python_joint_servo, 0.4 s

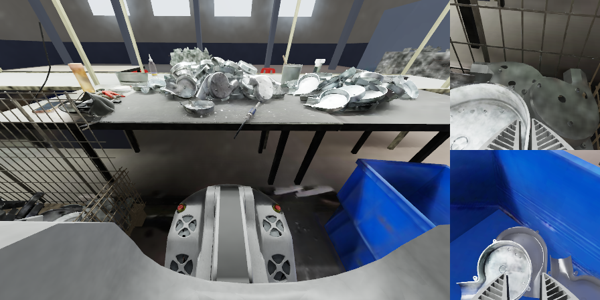R joints -144 -47 74 -99 97 -58 -35, -36 -817 -179, 37 -49 -79, -78 -63 3, 32. L joints 104 37 -43 -54 -13 11 -46, 84 739 -406, 73 12 -67, 17 -99 2, 9. Base. Camera -240 24 277, 81 0 -59, 0 -100 1
right.servo_j([-2.516, -0.814, 1.294, -1.731, 1.685, -1.010, -0.606])
right.gripper.move(0.032)
left.servo_j([1.812, 0.643, -0.751, -0.943, -0.228, 0.195, -0.795])
left.gripper.move(0.009)
base.move(0.000, 0.000, 0.000)

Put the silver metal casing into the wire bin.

left.servo_j([1.719, 0.666, -0.711, -0.766, -0.193, 0.112, -0.783])
left.gripper.move(0.000)
